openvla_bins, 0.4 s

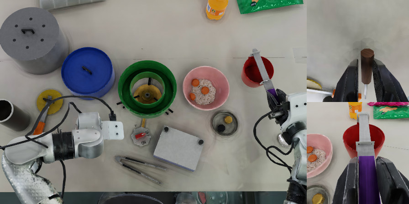R 311 -19 832, -24 -76 61, 97 -25 7, 20. L -179 106 896, -22 30 93, 13 95 -27, 13. Camera 923, 0 -29 -96

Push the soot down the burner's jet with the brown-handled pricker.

128 128 128 128 128 128 0 129 103 100 142 176 110 0
